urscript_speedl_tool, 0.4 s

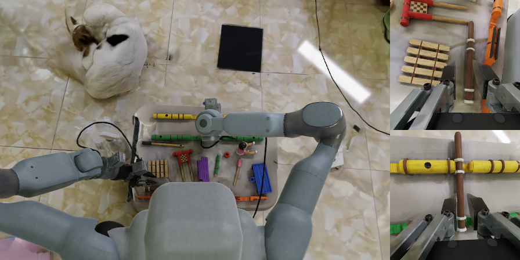R 102 1237 489, 17 92 34, 98 -18 -2, 16. L -154 1224 255, 65 76 -1, 21 -20 -96, 23. Camera 1285, 0 94 35, 100 0 0

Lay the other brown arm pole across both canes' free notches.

speedl(in_tool([0.000, 0.000, 0.000, 0.00, 0.00, 0.00]), a=5) # right
rq_move(216) # right
speedl(in_tool([-0.031, 0.022, 0.032, -0.06, 0.00, 0.16]), a=5) # left
rq_move(199) # left
